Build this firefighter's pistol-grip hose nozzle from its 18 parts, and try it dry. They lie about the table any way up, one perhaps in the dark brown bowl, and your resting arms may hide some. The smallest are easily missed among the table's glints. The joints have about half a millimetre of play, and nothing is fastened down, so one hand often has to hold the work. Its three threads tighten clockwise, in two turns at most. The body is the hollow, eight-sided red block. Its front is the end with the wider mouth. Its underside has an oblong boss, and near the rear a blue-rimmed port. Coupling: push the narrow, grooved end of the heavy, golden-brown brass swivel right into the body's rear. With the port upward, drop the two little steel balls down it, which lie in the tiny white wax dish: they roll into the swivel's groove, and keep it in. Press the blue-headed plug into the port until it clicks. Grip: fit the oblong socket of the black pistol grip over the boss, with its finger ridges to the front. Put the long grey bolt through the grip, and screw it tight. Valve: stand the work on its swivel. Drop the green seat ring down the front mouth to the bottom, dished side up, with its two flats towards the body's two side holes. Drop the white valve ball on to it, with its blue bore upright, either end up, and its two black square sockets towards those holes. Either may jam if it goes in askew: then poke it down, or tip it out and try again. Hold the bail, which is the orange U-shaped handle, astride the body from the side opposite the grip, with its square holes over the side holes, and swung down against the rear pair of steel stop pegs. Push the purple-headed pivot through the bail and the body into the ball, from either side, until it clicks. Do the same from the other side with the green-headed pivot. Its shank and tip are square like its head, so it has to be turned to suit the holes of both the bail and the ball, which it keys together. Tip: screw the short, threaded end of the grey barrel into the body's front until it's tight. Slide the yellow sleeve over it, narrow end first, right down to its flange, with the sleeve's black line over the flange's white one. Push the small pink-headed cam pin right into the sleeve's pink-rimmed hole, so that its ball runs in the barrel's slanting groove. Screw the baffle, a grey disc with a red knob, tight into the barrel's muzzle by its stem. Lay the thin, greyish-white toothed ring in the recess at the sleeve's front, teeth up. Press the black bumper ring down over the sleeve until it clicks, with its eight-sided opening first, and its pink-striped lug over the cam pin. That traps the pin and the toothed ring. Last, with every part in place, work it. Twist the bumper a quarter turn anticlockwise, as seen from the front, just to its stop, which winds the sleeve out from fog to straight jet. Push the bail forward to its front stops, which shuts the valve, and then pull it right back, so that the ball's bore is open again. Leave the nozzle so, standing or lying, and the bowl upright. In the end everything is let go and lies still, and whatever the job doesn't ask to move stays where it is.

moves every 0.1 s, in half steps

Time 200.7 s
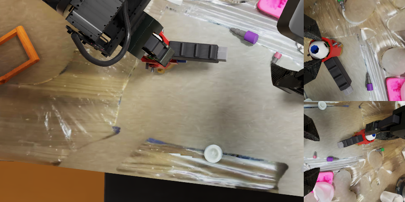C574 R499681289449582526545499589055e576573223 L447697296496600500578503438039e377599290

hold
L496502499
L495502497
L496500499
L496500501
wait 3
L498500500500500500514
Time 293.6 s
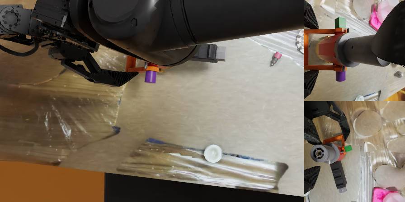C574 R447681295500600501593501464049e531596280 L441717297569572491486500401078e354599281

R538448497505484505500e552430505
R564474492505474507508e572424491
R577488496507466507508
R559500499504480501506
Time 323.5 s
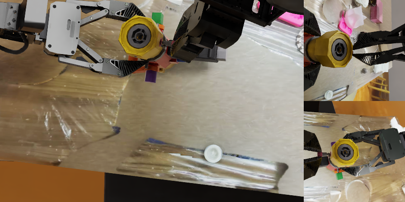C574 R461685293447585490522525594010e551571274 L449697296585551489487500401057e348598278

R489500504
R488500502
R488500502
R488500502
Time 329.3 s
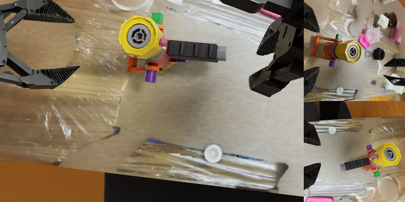C574 R492682281456589490529524593037e569565252 L424681295571570508514497401071e324575260

R559522467497506492506 L478476500501482514500
R559524467497506492505 L474476501501484516500
R559524467496506491500 L473478497499484516500
R557524467496506491506 L467490496501486514500
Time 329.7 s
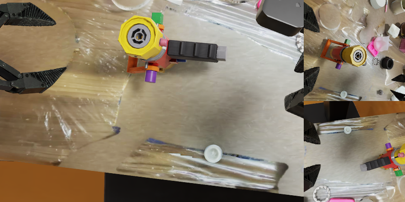C574 R504687275462592490533524591043e572567243 L419678294561578515525499403071e320572254

R557526467497504492505 L458500492501488514500
R557528467497504492500 L450508491499490514500
R557530469497506492500 L473502497499494508500
R559532469499506492500 L492500501
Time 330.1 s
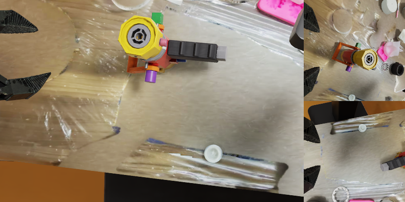C574 R515692269467594489537524590047e575569235 L412679292553583517530500405071e318572250

R557532467497506492500
R555534465497506494500
R555538467499504494500
R550536464497504494500
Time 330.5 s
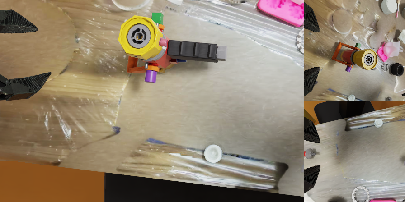C574 R526699263471595489540522589047e576571228 L412679293553583518531501405071e318572250

R532524476
R523522481
R521524484498502498500
R525524479
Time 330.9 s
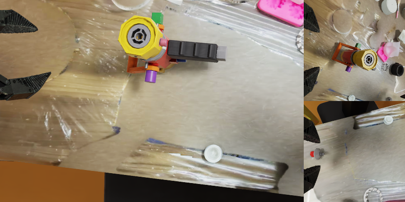C574 R531704259472595489541523588047e576572226 L412679293553583518531501405071e318572250

R517520485
R516516487
R512514490
R511512492
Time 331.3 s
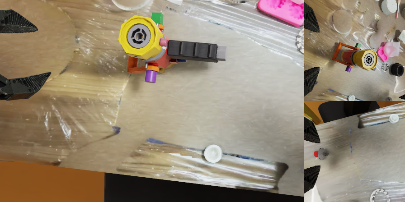C574 R534706257472595488542523588047e576572227 L412679293553583518531501405071e318572250

R511512492
R513512492500502498500
R511510492
R505506493
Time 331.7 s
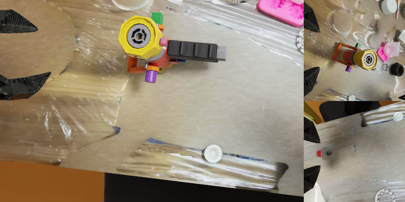C574 R536708256473596488542523588047e576572227 L412679293553583518531501405071e318572250

R501502496
hold
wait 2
R497518496
R493532495500502500500
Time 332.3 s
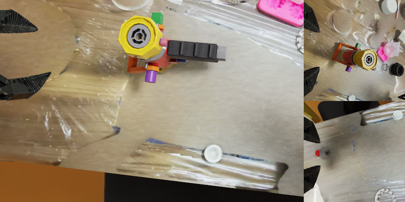C574 R535710257472596490543522587047e576573229 L412679293553583518531501405071e318572250

R496528491
R496524491
R495522497
R495520497
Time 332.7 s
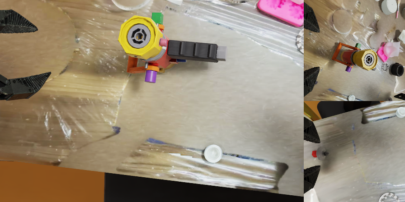C574 R534715255473596489543523587047e574574236 L412679293553583518531501405071e318572250

R497512496
R496512499
R496514501
R496514501
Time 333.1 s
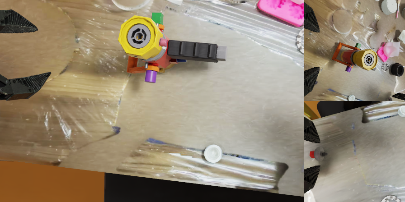C574 R534717255473596489543523587047e573575239 L412679293553583518531501405071e318572250

R496514499
R496510501
R498504500500502500460
R498502502500502500460
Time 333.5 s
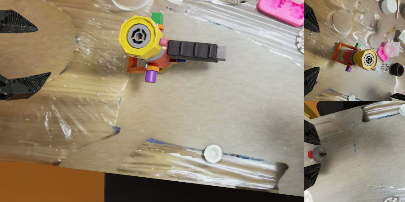C574 R533719254473596489543523587039e573576241 L412679293553583518531501405071e318572250

R498500502500502500461
R498500502500500500469
R498500502500500500469
R498500502500500500469
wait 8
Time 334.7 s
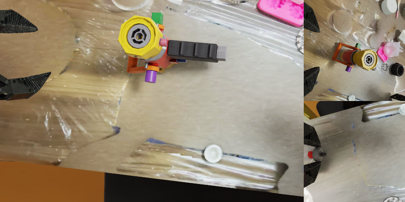C574 R533719254473596488544523587031e573576240 L412679293553583518531501405071e318572248

R497474505 L512486479502492487486
R493446505 L527472460501484473486
R466440514499510508490 L526482454499484472482
R446448524499518514490 L518498466498486476489
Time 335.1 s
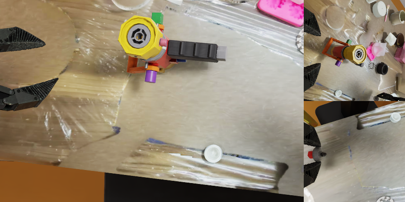C574 R529711254470594487546526585031e575573234 L417675287564573524538497408056e315575238

R443456523497518515490 L513504473498486480494
R439460521493522518490 L509508472500484476493
R433464521492526522490 L512508467498482470494
R460480516497516515490 L501516473497488482500
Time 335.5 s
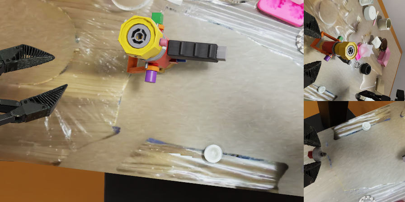C574 R517703257456589488555536575031e575572232 L420675283573560532547490412048e315577235

R467486510494518513490 L503518473497490484494
R455482510489526518490 L514508477501484473495
R448480514490528522490 L513518463496482470492
R452484513490528522490 L512524455495484471494
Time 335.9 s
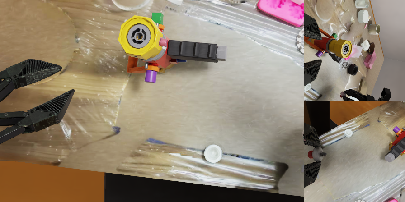C574 R507699260443582492561549562031e575573233 L423675280579545542554481418041e318583243

R455486508490528522490 L514524457496486470492
R457486508490528522490 L517524458496486470494
R458488506488528523490 L521522459498484470493
R459490508488528523490 L523522461498482470495
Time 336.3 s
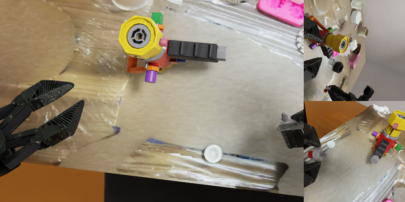C574 R498696262429570500563564545031e575575234 L426677275581526552558469425033e327599250

R458490506488526523490 L527524460498484470500
R456490504488526523490 L530522462498484468500
R458492506490528522490 L547524467498484470500
R458492504490528522490 L562528470498484470500
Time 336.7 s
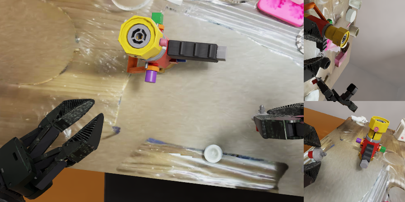C574 R489693265419558511559576527031e574578236 L434680270579508561558456432031e339619246

R475498497492516514490 L545516481499490482500e551564446
R471496499492516514490 L516512489499496494500e509522462
R461490511491524520490 L492504499
R452490505488526523490 L494502501
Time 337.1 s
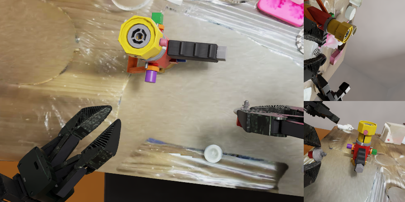C574 R483691267415549521552584514031e572582238 L438682268577504564558452434031e344626239

R449490501486526523490
R444488504488526525490
R440488505488528525490 Le489496484
R436488504486528525490 Le488496480
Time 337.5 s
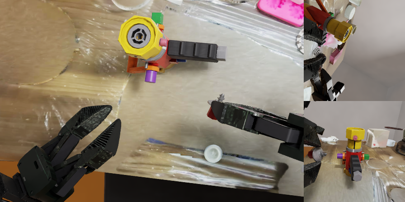C574 R472689270414536536538592498031e569590241 L438682268577504563557453433031e343626238

R432486505486526525490 L496502499
R426486508490524522490
R424486508491522520490
R438488503491516518490
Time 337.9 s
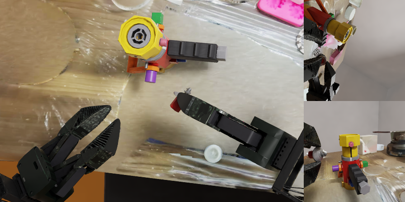C574 R460686273417527548523596486031e564599244 L438682268577504564558452434031e343626237

R448490504494510513490
R459492510498508509490 Le491496485
R461490509497506507490 Le490496481
R469492508497506505490 L496500501
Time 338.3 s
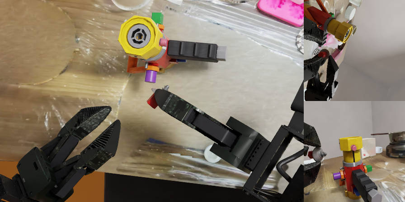C574 R452685275418524552517597482031e560605245 L438682268577504564558453433031e342626235

R475494507499504504490
R480496504499504504490
R485498505
R485498505498504502490
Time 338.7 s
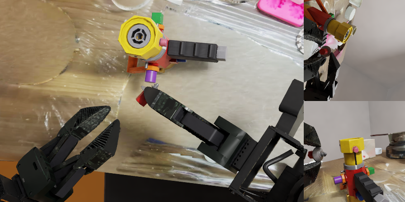C574 R448684275419522554514597481031e558607246 L438682268577504564558453434031e341626234

R485496507
R483496505498502502490 Le493498485
R491498504 Le493498483
R496498501 L496502503
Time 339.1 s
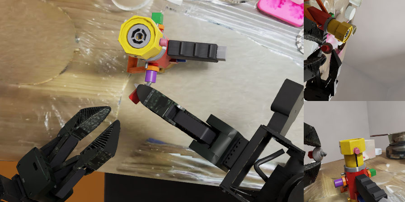C574 R446683276419522555513597480031e557609246 L438682268577504564558453433031e341625232

hold
hold
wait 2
L512506510498496498500
L522508518497494496500
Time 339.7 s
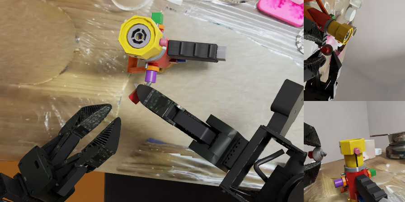C574 R446683276419522555513597480031e557609246 L439683269576504565558452435031e341626232

L523506514499496496500
L518504511
L516502511
L517500513500500498500
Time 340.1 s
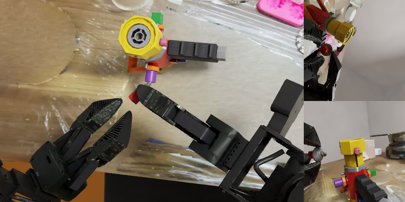C574 R446683276419522555513597480031e557609246 L442684271575504566559451436031e344628233

L510498510e502504489
L510498508e500502488
L506502509
L510500510
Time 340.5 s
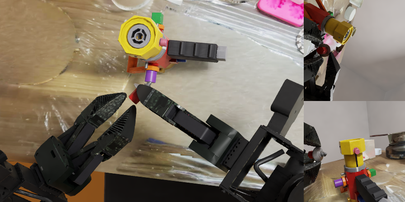C574 R446683276419522555513597480031e557609246 L444684273575504566559450436031e345629232

L514498510
L510498508500500498469
L505498505500498498469
L502498502500500500478
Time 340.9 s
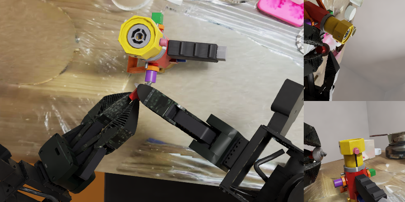C574 R446683276419522555513597480031e557609246 L445684274575503566558450436016e345629232

L500498502500500500485
L500498502500500500485
L500498502500500500485
hold
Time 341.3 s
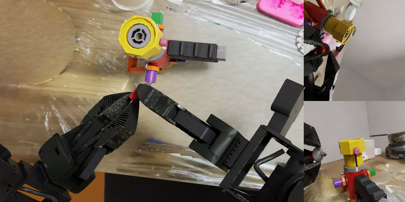C574 R446683276419522555513597480031e557609246 L445684274575504566558450436016e345629232

hold
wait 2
R500500500500500500516
R500500500500500500516
R500500500500500500514
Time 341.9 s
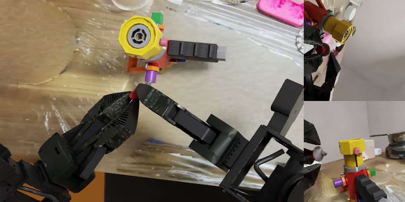C574 R446683276419522555513597480041e557609246 L445684274575504566558450436016e345629233

R500500500500500500507
hold
hold
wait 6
R520494486
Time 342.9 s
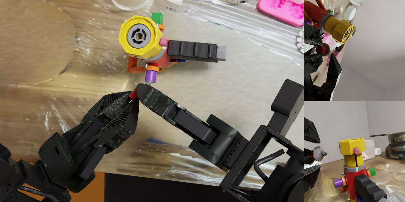C574 R446683276419522555513597480046e558608245 L445684274575504566558450436016e345629233

R542488472
R553472470504498497500 L500488502501500504490
R551454476507496495500 L501478504499502506490
R535464491505498495500 L499480508
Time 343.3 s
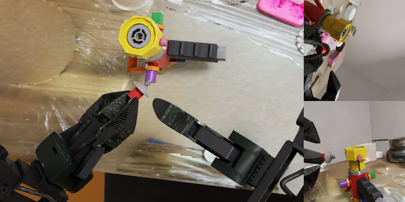C574 R455677270418521553515597483046e565600240 L445681275575506565559451436016e341625234

R530462507515492491500 L501464514497508517490
R527446515526484487500 L505448515495514529490
R531454525529482482500 L502434530494512532490
R527468527529484482500 L505446526492512532490
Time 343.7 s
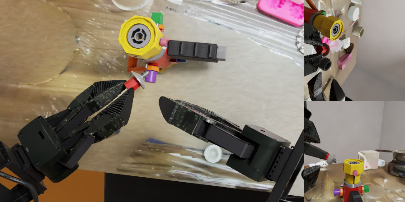C574 R459668271414521547524597501046e570591237 L446675277577525558563460434016e330611240

R522480529532484484500 L506456521490510532490
R517488525530482484500 L504462524490508532490
R517494523529482482500 L506464521485506531490
R517494525531482482500 L504466524485502531490
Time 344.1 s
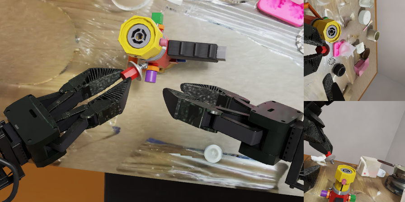C574 R461666274411521539533591525046e572586237 L446671281570551550569469435016e324599245

R515498524529482482500 L508464523485500527490
R515500526529482482500 L508468521483496528490
R513502526532482484500 L512470520482494526490
R513504526532482484500 L514470520482492522490
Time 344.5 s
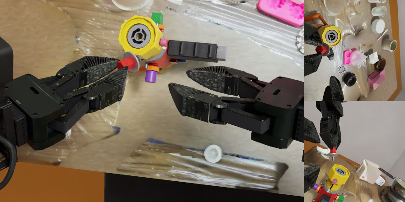C574 R464666277408524531538579548046e572583237 L445667283554572544579475443016e327597255

R509506525529482482500 L512476520479488520490
R509504525529482482500 L512480520479484520490
R507504527532480484500 L510484521481480518490e550520552
R507508527532480484500 L510484521481478516490e549518546
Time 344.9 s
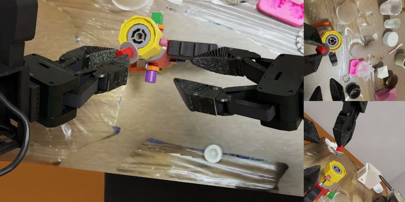C574 R465667281408530524538563568046e572582240 L446665286537585537589479459016e337599267

R507512527530482484496 L509490515478476512490
R507514525530482484500 L509490517480476512490
R505516526530480484500 L505494515480474512490
R505518528532480484500 L507494515481472510490
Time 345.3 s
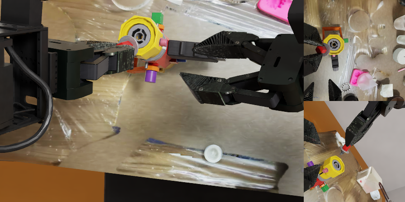C574 R466671284408536517533543584043e570582244 L446664289522593528596483479016e346601275

R505522529532482484500 L507496515481470510490e542490539
R503526528530482484500 L506498513481470510490e542482541
R501536528530482484500 L503498516483470509490
R500544531530480484500 L503502514481468508490
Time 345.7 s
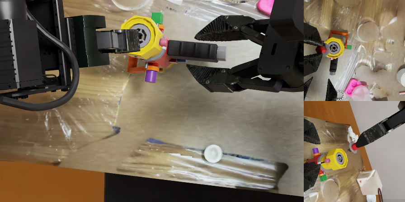C574 R467678289411543514524520595042e567584250 L447664291510598518599489504016e354600281

R497560525524482485500 L504502511485472507490e532476531
R494568523520486488500 L505502513489476506490e528468531
R493566518517488491500 L502502510491480506490
R492564510511492494500 L502506510491482504490
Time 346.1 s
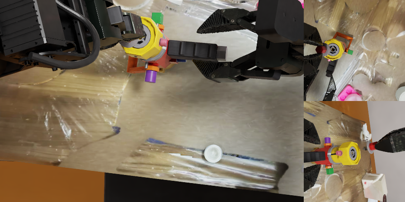C574 R467689293413548512517506598042e562589257 L447664293504599511598493521016e359597285

R489558506508494497500 L501508508492484503490
R490554502506496497500 L501506508494486501490e515472517
R492542503 L501504504494488503490e514466520
R492534501504498497500 L500502510496490503490
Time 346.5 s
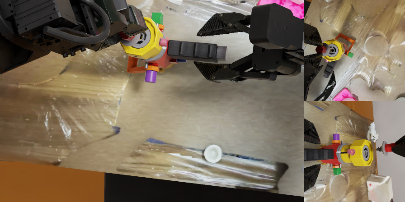C574 R465700294414550511514501599042e556597260 L447666294502600505595497532016e362593288

R494522503 L503502506
R496508503 L501508504496492501490e510476512
L503514504494490503490e515470517
L498514511499490504490
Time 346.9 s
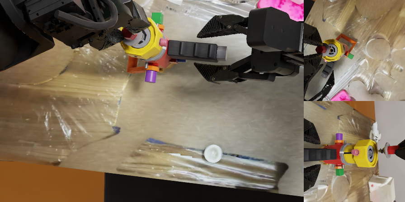C574 R465702294414550511513501599042e554598261 L448667294501600502593499537016e364590290

L499514508496490503490
L501514504494490501490e512488508
L503514506494488501490e514486508
L499508508500492502490
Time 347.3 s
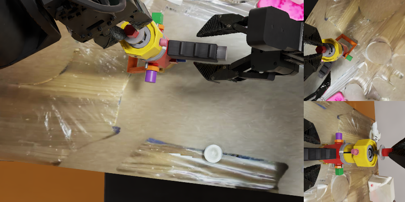C574 R465702294414550511513500599042e554598261 L447670296499600499589501545016e366588291

L500504502
hold
hold
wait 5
R486506501
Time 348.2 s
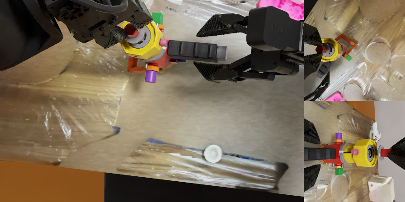C574 R464702294414550511513500599042e554599261 L448671296499600499589501546016e366588291

R474512503498500498500
R474510503
R480508504
R484508503498502498500
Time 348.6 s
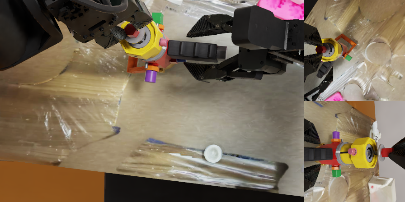C574 R460704295415551511513501599042e552600263 L448670296499600499589501546016e366588291

R486510503
R486506503
R486506503
R488510502
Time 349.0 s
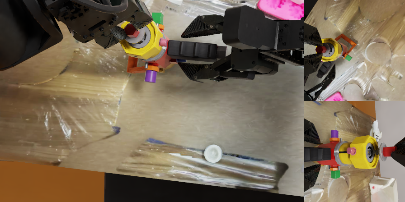C574 R458705295415551511514502599042e550601264 L448670296499600499589501546016e366588291

R488508502
R494506503500500500460
R500502502500500500460
R502500500500500500466
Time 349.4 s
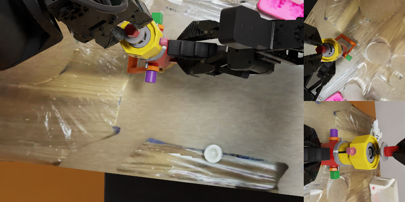C574 R456706295415551511513502599026e549602264 L448670296499600499589501546016e366588291

R500500500500500500474
R500500500500500500474
R500500500500500500474
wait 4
L500504500498500500490
L500508500
L500512500
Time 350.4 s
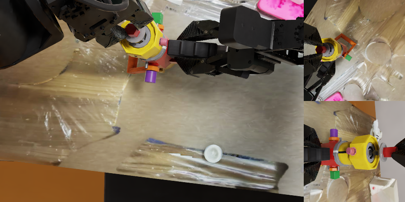C574 R456706295415551511513502599026e549602264 L448671296499600499589501546016e366588291

L500514498
L500514498
L500514498
L500514498
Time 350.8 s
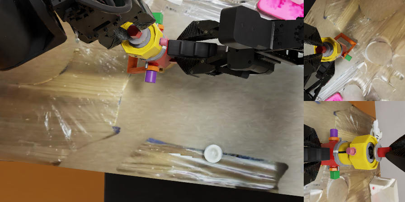C574 R456706295415551511513502599026e549602264 L448673296499600499589501546016e367589291

L498514498
L500512498
L500500500
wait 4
L500502500
hold
hold
